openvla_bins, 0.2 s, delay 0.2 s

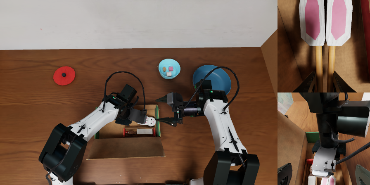R 78 70 709, -95 8 30, 6 -91 41, 74. L -46 119 891, 21 32 93, -21 94 -27, 18. Camera 896, 1 -41 -91

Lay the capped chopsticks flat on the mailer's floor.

128 128 128 128 128 128 209 128 129 131 127 134 125 32
